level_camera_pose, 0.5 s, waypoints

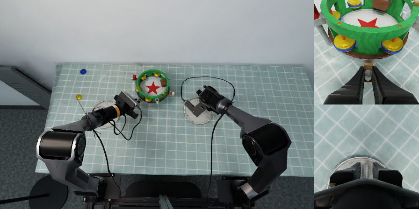R 257 806 341, 29 93 24, 61 1 -79, 22. L -101 779 342, 58 58 57, 71 -1 -71, 11. Camera 851, 0 92 39, 100 0 0
R564702335529593524561501421022 L475695335558558557571499429011

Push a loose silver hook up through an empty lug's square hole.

R564707334529593523562500421022 L475695336558558557571499429011
